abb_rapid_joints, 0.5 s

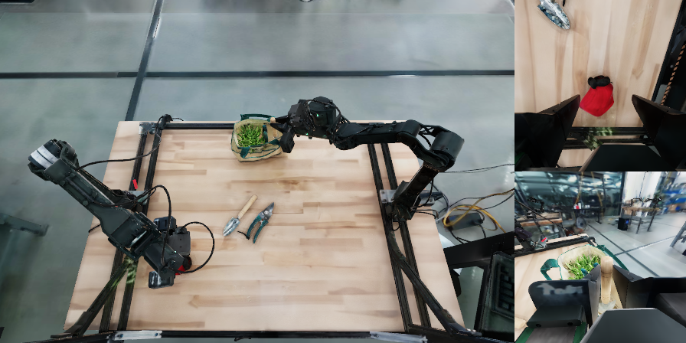R joints -36 100 52 28 -11 -4, 268 -40 180, 39 86 -32, 91 -41 0, 16. L joints -40 78 56 -58 0 -47, -163 264 123, -11 -13 -98, -98 -13 13, 80. Camera -260 11 925, 42 1 -91, 0 -100 -1
T_ROB_R: MoveAbsJ [-35.9,100.2,52.1,28.1,-11.5,-4.3], vmax, fine, tool0;
T_ROB_R: g_MoveTo 16.4;
T_ROB_L: MoveAbsJ [-39.7,78.1,55.6,-57.9,0.4,-47.5], vmax, fine, tool0;
T_ROB_L: g_MoveTo 79.5;

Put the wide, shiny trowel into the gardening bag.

T_ROB_R: MoveAbsJ [-35.9,101.3,51.3,29.7,-11.3,-4.4], vmax, fine, tool0;
T_ROB_R: g_MoveTo 0.4;
T_ROB_L: g_MoveTo 80.5;
